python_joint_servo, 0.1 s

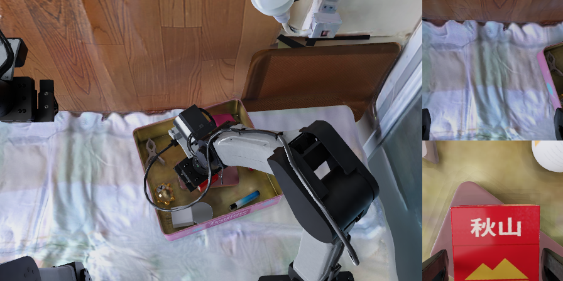R joints 37 100 55 -26 0 0, 287 -13 34, 26 20 -94, 60 -80 0, 73. L joints 13 77 99 -84 5 12, 275 278 325, 48 2 -88, 1 -100 -2, 98. Camera -116 -23 823, 53 -3 -85, -5 -100 0
right.servo_j([0.642, 1.745, 0.956, -0.449, -0.004, 0.007])
right.gripper.move(0.073)
left.servo_j([0.228, 1.342, 1.729, -1.467, 0.087, 0.208])
left.gripper.move(0.098)

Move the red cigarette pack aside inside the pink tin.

right.servo_j([0.639, 1.745, 0.951, -0.447, -0.004, 0.005])
right.gripper.move(0.068)
